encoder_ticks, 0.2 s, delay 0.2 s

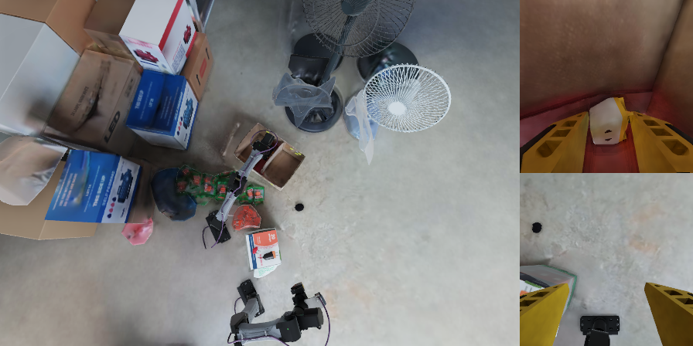R joints -12 77 99 -84 -6 -10, 275 -271 308, 48 0 -88, -1 -100 0, 93. L joints 32 150 140 -63 6 -84, 494 514 34, 30 6 -95, 86 41 30, 48. Camera 224 114 1452, 11 21 -97, 89 -45 0
1912,2922,3172,1096,1984,1933,93,2406,3754,3644,1327,2119,1095,48

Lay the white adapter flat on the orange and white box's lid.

1912,2922,3172,1096,1984,1933,93,2416,3645,3564,1320,2123,1104,4
